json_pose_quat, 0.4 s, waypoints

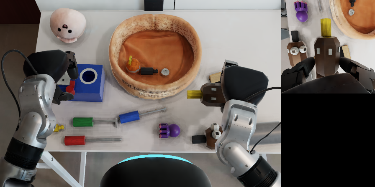R 330 -149 106, 20 14 -97, 98 0 20, 49, tips -17 55 129, -18 113 126, -50 44 58. L 341 189 112, -5 -28 -96, 99 -11 -2, 35, tips 10 61 124, 12 105 131, 46 41 54. Camera 1 3 849, 40 4 -92, 3 -100 -3
{"right": {"position": [0.330, -0.149, 0.106], "rotation": [0.022, 0.697, 0.707, 0.118], "gripper": 0.049, "thumb": [-0.017, 0.055, 0.129], "index": [-0.018, 0.113, 0.126], "middle": [-0.050, 0.044, 0.058]}, "left": {"position": [0.341, 0.189, 0.112], "rotation": [0.088, 0.738, 0.660, -0.112], "gripper": 0.035, "thumb": [0.010, 0.061, 0.124], "index": [0.012, 0.105, 0.131], "middle": [0.046, 0.041, 0.054]}}

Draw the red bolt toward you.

{"right": {"position": [0.331, -0.161, 0.109], "rotation": [0.023, 0.697, 0.707, 0.119], "gripper": 0.002, "thumb": [-0.017, 0.055, 0.128]}, "left": {"position": [0.346, 0.206, 0.115], "rotation": [0.108, 0.747, 0.647, -0.103], "gripper": 0.033, "thumb": [0.010, 0.062, 0.124], "index": [0.012, 0.104, 0.130]}}
